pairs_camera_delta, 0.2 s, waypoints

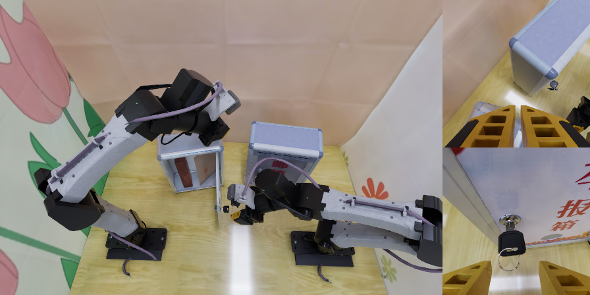R 41 190 747, -77 31 56, 9 -81 57, 37. L 6 -55 648, 60 5 80, 55 70 -45, 3. Camera 873, -2 -53 -85

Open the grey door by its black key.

R: position x=-3 y=-33 z=-26 rotation rx=-5.9 ry=+5.9 rz=+5.0 grip=+1 | L: position x=+0 y=+0 z=+0 grip=-1
